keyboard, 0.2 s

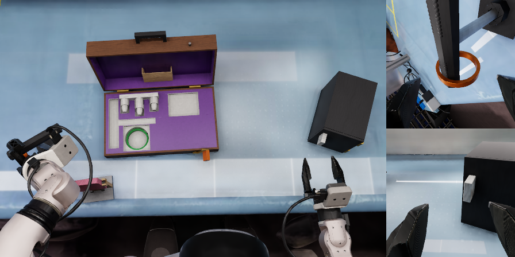R 293 843 152, -6 8 99, 100 0 6, 59. L -381 818 158, -64 67 38, 39 71 -59, 82. Camera 940, 0 96 27, 100 0 0

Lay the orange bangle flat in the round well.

L> a6 f5 w3
